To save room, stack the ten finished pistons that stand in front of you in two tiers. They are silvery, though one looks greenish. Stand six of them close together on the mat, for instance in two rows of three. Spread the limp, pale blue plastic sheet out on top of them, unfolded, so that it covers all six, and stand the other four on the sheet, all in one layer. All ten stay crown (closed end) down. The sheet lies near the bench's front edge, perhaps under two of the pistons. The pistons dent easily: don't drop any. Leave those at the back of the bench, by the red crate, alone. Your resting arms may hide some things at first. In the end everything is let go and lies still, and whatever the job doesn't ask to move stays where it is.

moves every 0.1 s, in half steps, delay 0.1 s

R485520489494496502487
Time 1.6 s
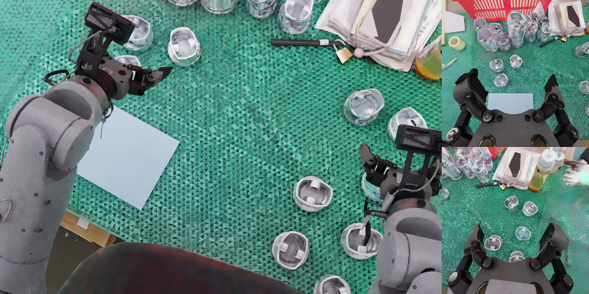C580 R578711289515562577598500481121e547702169 L463701332536558573589503454121e413698219

R469542475490492502487
R447572458484486502492
R435588448479482502500
R431596443475480503500
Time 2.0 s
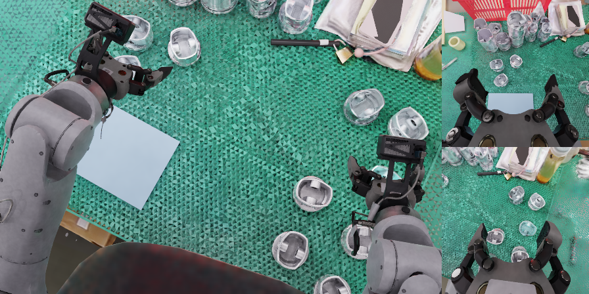C580 R569723282507569572599500490108e546701164 L463701332536558573589503454121e413698219

R431598443475480503500
R431598443477482500500
R431596443477482500500
R443576453481484501500
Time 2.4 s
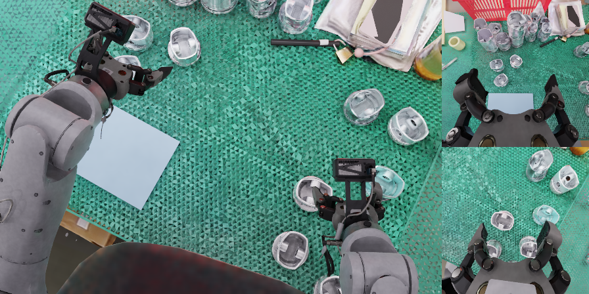C580 R555742272498580560600500503108e545699157 L463701332536558573589503454121e413698219

R458558465485488499500
R478530483491494499500
R491512493
hold
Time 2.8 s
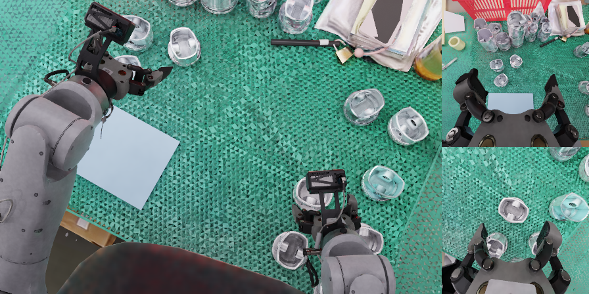C580 R550749267495584554600500508108e545698155 L463701332536558573589503454121e413698219

hold
R499524513
R496546529
R493562537
R494568539
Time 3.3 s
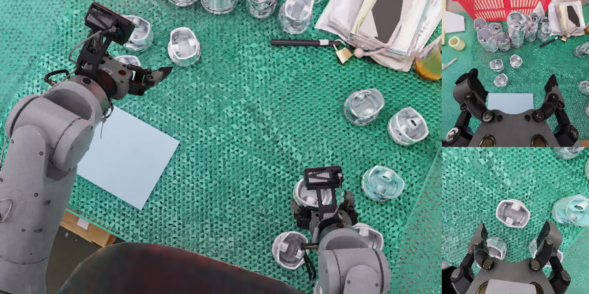C580 R549757272495584554600500509108e545699158 L463701332536558573589503454121e413698219

R496556527
R498540516
R498518507502502499460
R499504503502502499460
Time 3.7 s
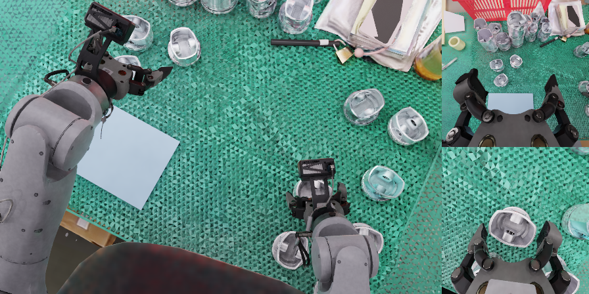C580 R549766275496584554600500508096e544701163 L463701332536558573589503454121e413698219

R496498501501500502460
R497500499500500500460
R498500501500500500460
R498500501500500500460
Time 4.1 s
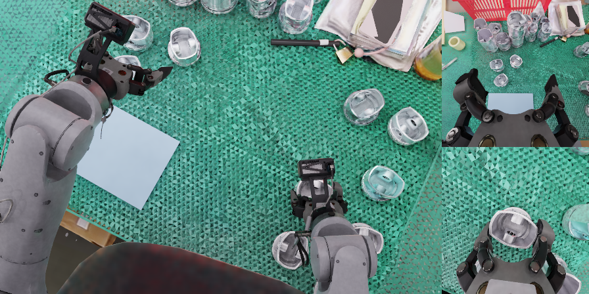C580 R549766275496584554600500508086e544701163 L463701332536558573589503454121e413698219

R497472499
R497442499
R479418534503496501490
R462412564503494501490
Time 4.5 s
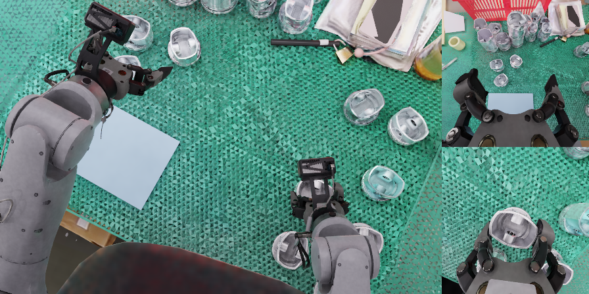C580 R547758275495585552600500509086e543701166 L463701332536558573589503454121e413698219

R443432603506492500490
R435458621506492500490
R430478624503490501490
R431480625503490501490
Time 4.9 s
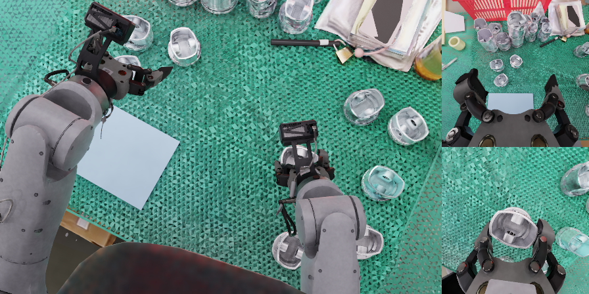C580 R535750295492585553599500515086e540702184 L463701332536558573589503454121e413698219

R432480625503490501490
R432480623504490500490
R446480600504494499490
R459484576502494499490
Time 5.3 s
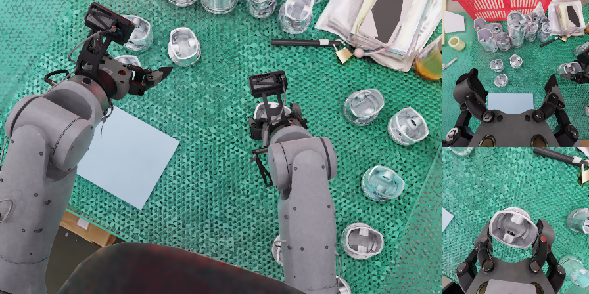C580 R523748317489584553598500520086e537699203 L463701332536558573589503454121e413698219

R478488543
R492488518
R500494506
R500494504
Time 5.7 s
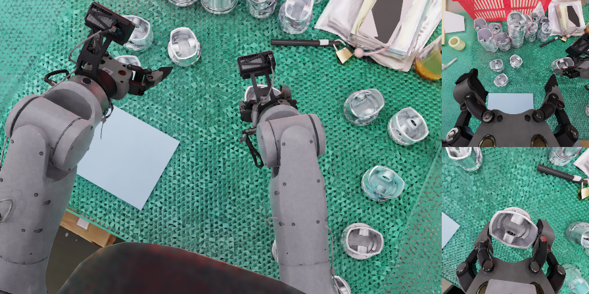C580 R520748322488584552598500522086e535697210 L463701332536558573589503454121e413698219

R500494504
R500494504
R500494504
R500496504
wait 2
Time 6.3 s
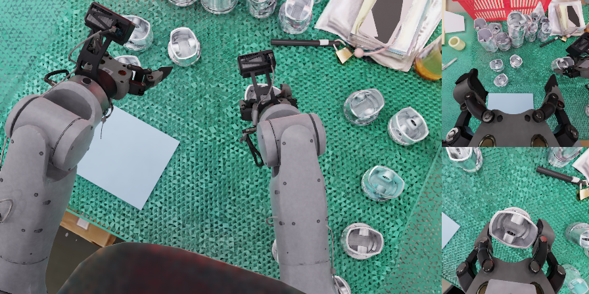C580 R520747322488584553598500522086e535696211 L463701332536558573589503454121e413698219

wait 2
R498522505
R497546510
R497560510
R498562511
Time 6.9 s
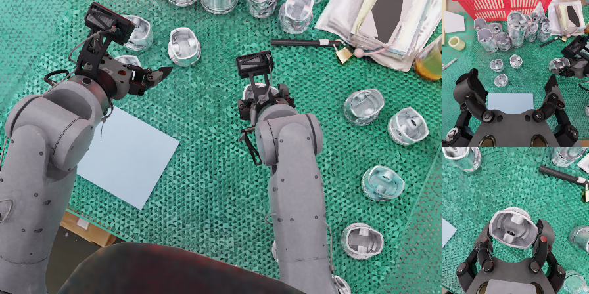C580 R519754324487584553597500522086e535696212 L463701332536558573589503454121e413698219

R497552514
R498544511
R501532508
R501524504
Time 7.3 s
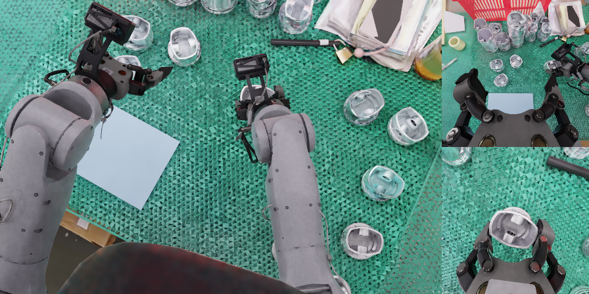C580 R518763327487584553597500523086e536694216 L463701332536558573589503454121e413698219

R503516501e514496508
R502512499e515498505
R508506499501500497514
R508504499499502498513
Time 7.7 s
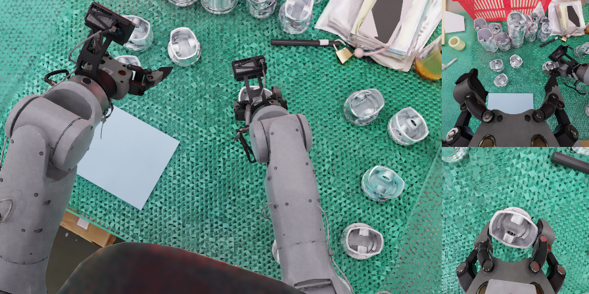C580 R518765327487584553597500523087e537693217 L463701332536558573589503454121e413698219

R504502500499502498511
R503504497
R505478481
R509452469
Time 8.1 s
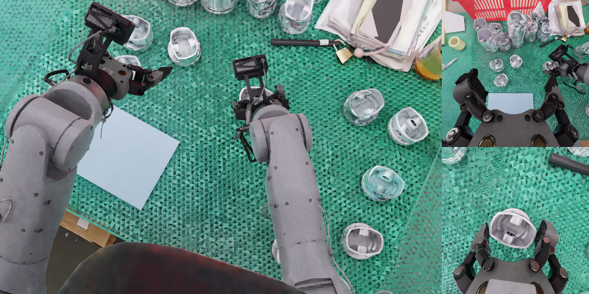C580 R518763326488584553598500522098e538695214 L463701332536558573589503454121e413698219

R519438433500496500509
R526436400500492500509e538542399
R535466373500488500506e548538379
R535490364499484498500
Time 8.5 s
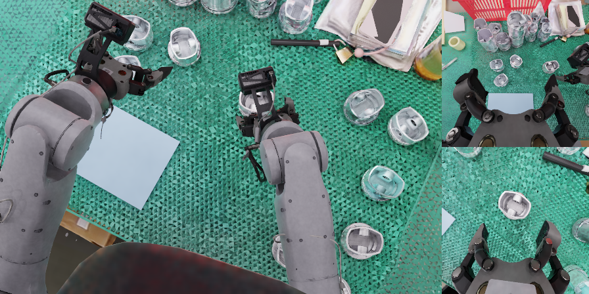C580 R522749310484583554596500528107e543700198 L463701332536558573589503454121e413698219

R540508354497486499500
R538506354497486499500
R540508354497484497500
R539508356497484497500
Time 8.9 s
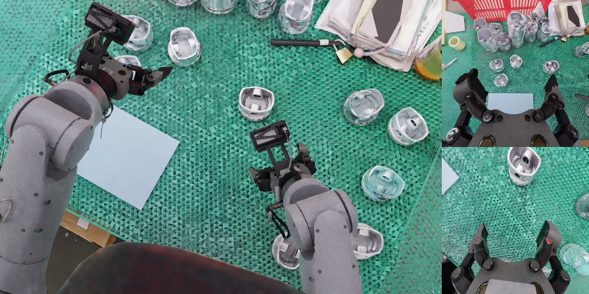C580 R528749283478583551592500539107e552701172 L463701332536558573589503454121e413698219

R541508356497486497500
R538508354495484498500
R537508353495484498500
R538508354497484497500
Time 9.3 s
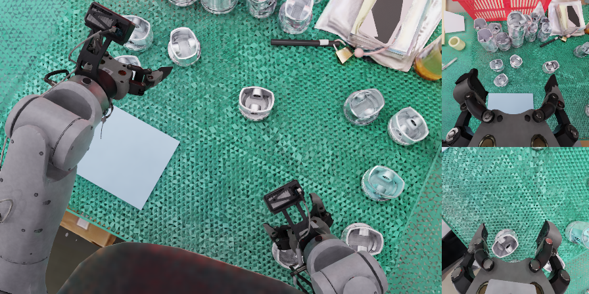C580 R535748256472583549587500549107e562691149 L463701332536558573589503454121e413698219

R530508377495488498500
R524508401495490498500
R513506446497494499500
R509508473
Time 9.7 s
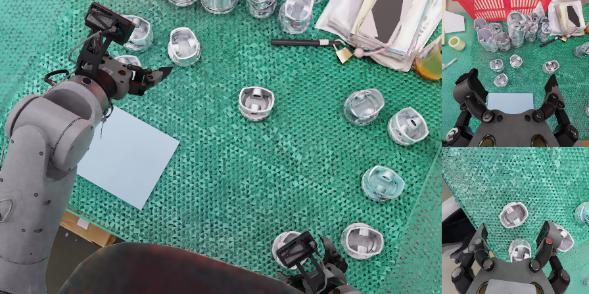C580 R539749238469583546583500555107e569678134 L463701332536558573589503454121e413698219

R504504494
R503502497
R503502497
R503502497
R503502497
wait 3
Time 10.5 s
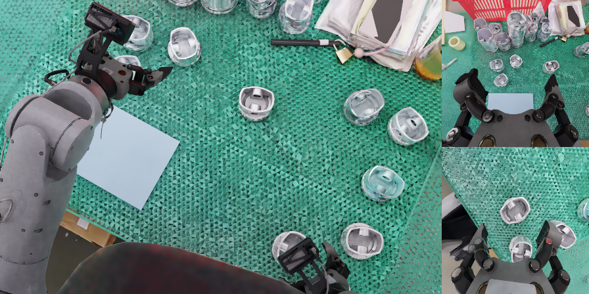C580 R539749237470584546583500555107e569677133 L463701332536558573589503454121e414698219

hold
R492524512 L506526510496502501487
R486548525 L511552524491506504487
R480562536498500501500 L521586537486510508491
R481568540 L525604548484510508500
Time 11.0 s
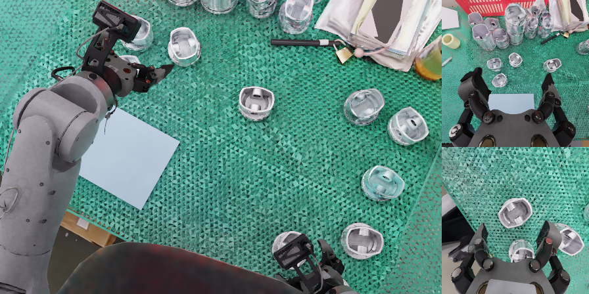C580 R537757240470585544583500556107e567681137 L465711336537563568587502451108e414698224

R486552529 L526614550480510510500
R490536519 L525614553480512510500
R495518510502500499460 L527610554483512511500
R496504506502500499460 L526610552483510511500
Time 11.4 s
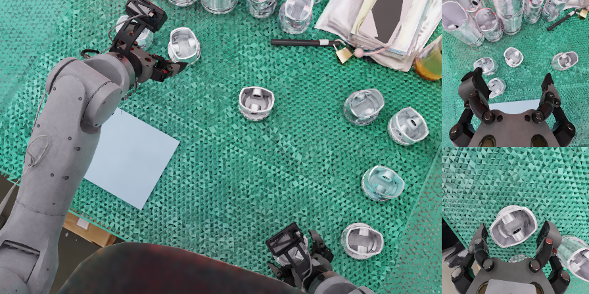C580 R536766244470585544583500556095e565686142 L470735346537574556583501444108e418696237

R498498505501500502460 L522588541486508508500
R498498505501500502460 L514566531490506506500
R498498505501500502460 L509532518495504504500
R500498504502502499460 L505508507
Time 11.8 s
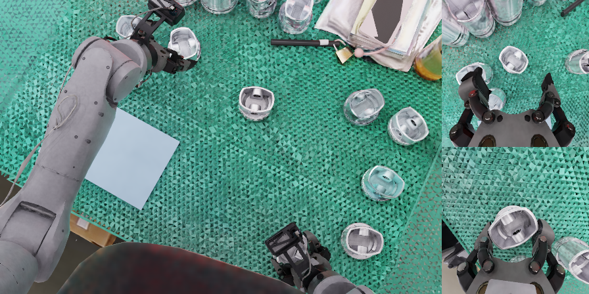C580 R535766244470585544583501556085e565686142 L473749352536580548580500440108e421694247

R500472504 L503498501
R498448501
R491424527501504502490
R483416551500510500490
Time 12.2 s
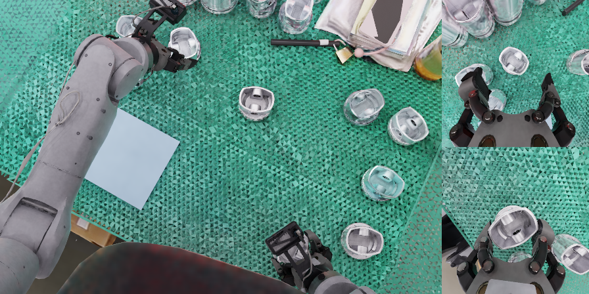C580 R535758244471586543584501554085e564688144 L473749353536580548580500440108e422693248

R466434595504514500490
R453462617505516502490
R449478625505518502490
R448482625505518502490
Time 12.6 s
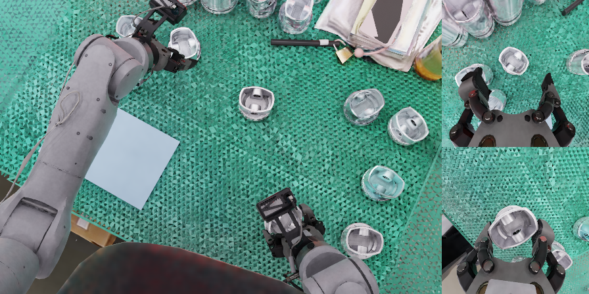C580 R528750264477585547590500544085e556696157 L473749353536580548580501440108e422693248

R445484624505516502490
R447484623503516503490
R448484621503516501490
R449484618503516501490
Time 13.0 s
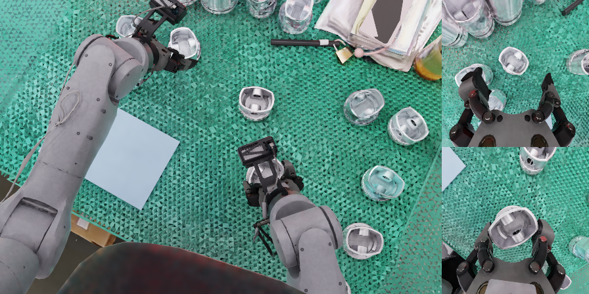C580 R519749287483585550595500532085e545702177 L473749353536580548580500440108e422693248

R457486594503512501490
R467486571503510501490
R482492537
R491492516
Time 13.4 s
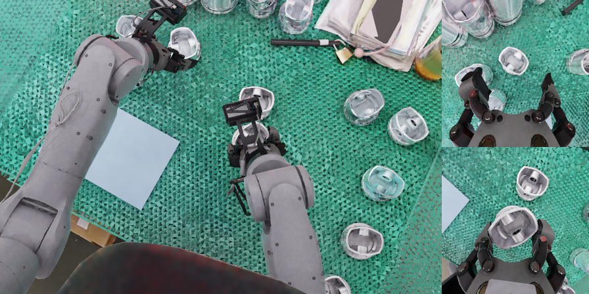C580 R513748301486585551597500525085e538702191 L473749353536580548580500440108e422693248

R500496504
R501496504
R501496504
R500496504
R499496503
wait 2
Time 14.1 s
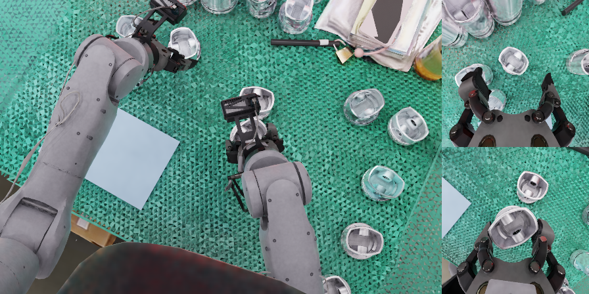C580 R513747301487584552597500525085e537702192 L473749353536580548580500440108e423693250

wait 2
R498522505 L509522513
R498544511 L519546527
R498560511 L524564529
R499560513 L523568532
R498552511 L514556520
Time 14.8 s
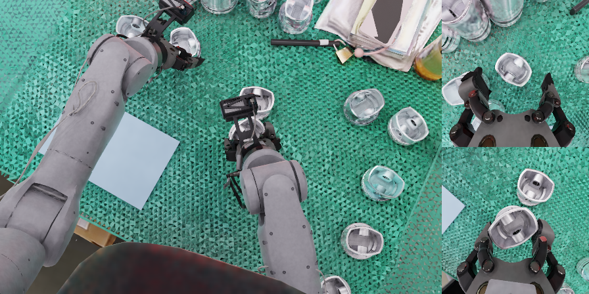C580 R512757304486584553597500525085e537702194 L478761358537579549579501439108e426690255

R500544511 L507538512
R498532507 L501518508500498500460
R500524504 L500504504500498500460
R501516502 L499498503500500500460
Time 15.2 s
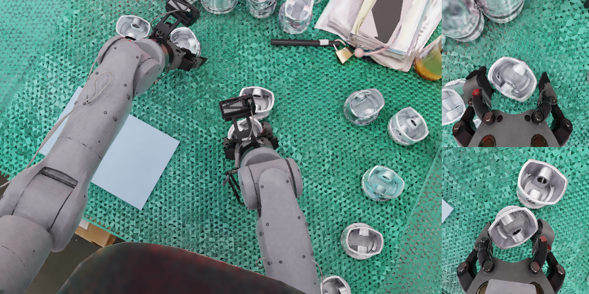C580 R512764306486584552597500525085e537701196 L478766360536580548580500440076e430687259

R500512500 L499498503500500500463
R500506500500500500514 L499498503500500500464
R500502500500500500513 L499498503500500500464
R500500500500498500511 L499472496500500500464
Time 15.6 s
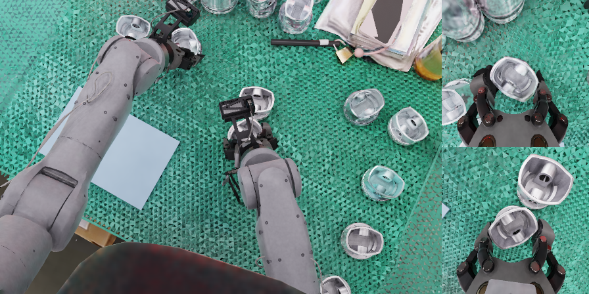C580 R512765306486584552597500525095e537701196 L479766360536580548580500439076e429688258

L497444493500502500490
R504478488 L514420471501518497490
R508454477 L530412445502532499490
R531434462500504500511 L544438431504542499490
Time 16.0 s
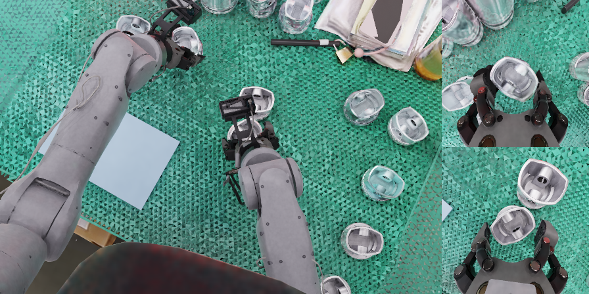C580 R512760305486584552597500526097e538702194 L482752352542581542571500430076e426690254

R555428447500506500511 L553464426504548499490
R592454445500512500506 L551486422500548500490
R615486449500516500500 L553488426500546500490
R629504446497516499500 L540490444502534499490
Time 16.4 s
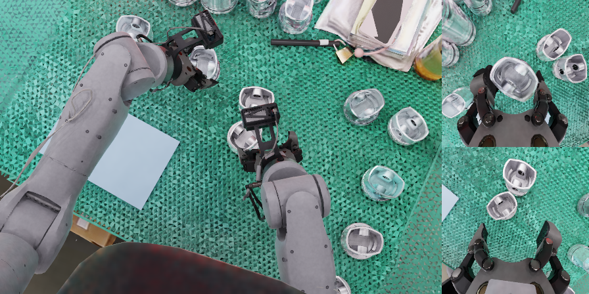C580 R528750296490584554598501518107e543703184 L493747337554580526543500410076e422692251

R627504447497516499500 L529492459502526499490
R628504448499516498500 L514496480500514500490
R628504448499516498500 L505496496e484492513
R627504447499518498500 L501494504e480492514
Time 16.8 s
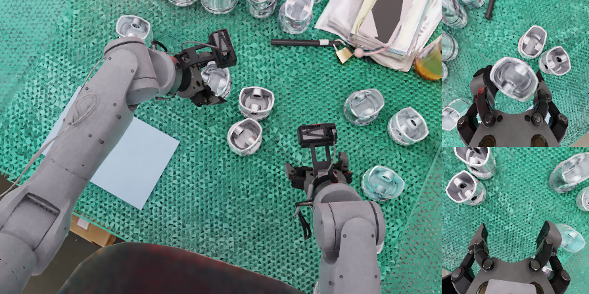C580 R553749286495584554600501507107e551702174 L497747331557580519532500405076e421692251

R628502448499518498500 L500498504
R624502448497516499500 L501496504
R624500450499516498500 L501496502
R600500459499512498500
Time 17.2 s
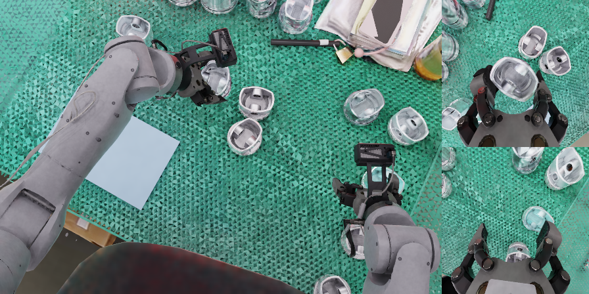C580 R577749277502583555600501495107e557700166 L496747331557580519532500405076e419691252

R579504465497510499500 Le484494508
R540504480 Le484494508
R515504490
R500504496
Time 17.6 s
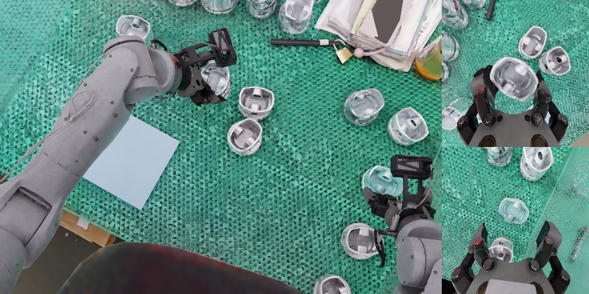C580 R587749273505584554600500491107e560698164 L496747331557580519532500405076e418690253

R499502496
R500502496
hold
hold
hold
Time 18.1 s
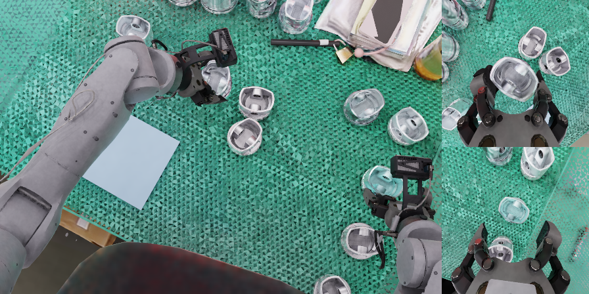C580 R587749273505584554600500491107e560698164 L497746331557580519532500405076e418690253

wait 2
R501524515 L503524503
R501546532 L508546505
R499562541 L510564503
R499568541 L514562503
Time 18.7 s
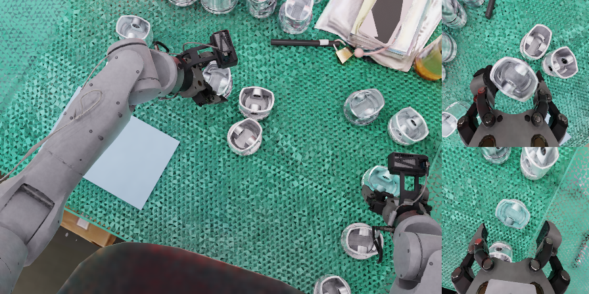C580 R588757277505584554600500491107e560699168 L498754333557579520532501405076e419690255

R498556529 L510554503
R496540519 L508548503
R498516511502500499460 L505536502
R498504505500500500460 L504526499
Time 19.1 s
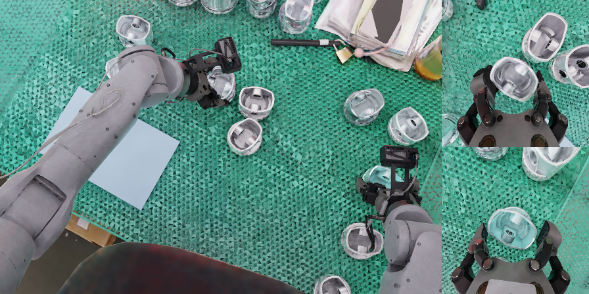C580 R588766281505584554600500491095e560700173 L499763334557580520532500405076e423689257

R498498505500500500460 L504518499
R498498505502500499463 L501514497
R498498505503500501463 L501508497500500500514
R497498503501500502463 L501504497500500500513
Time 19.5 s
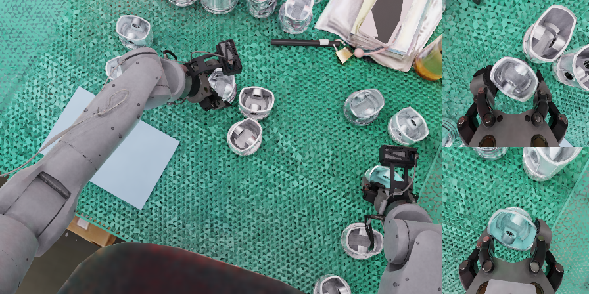C580 R588766281505584554600500491077e560700173 L500765334557580520532500405077e424688258

R496468500 L501504497500500500511e494496507
R493438498500498500490 L499504496e492496507
R466416524504490499490 L483480494
R440414545504484499490 L473454491499496503500
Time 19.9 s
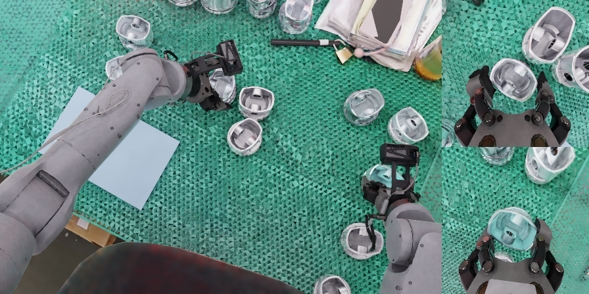C580 R585757281503585553600500493077e560700174 L499763333557580520532501405088e421689257

R408438572504476500490 L440436493498482501520
R395464590504472500490 L412432493498468501520
R389482590502472499490 L398458497499458503513
R392482591502472499490 L402480497498454501500
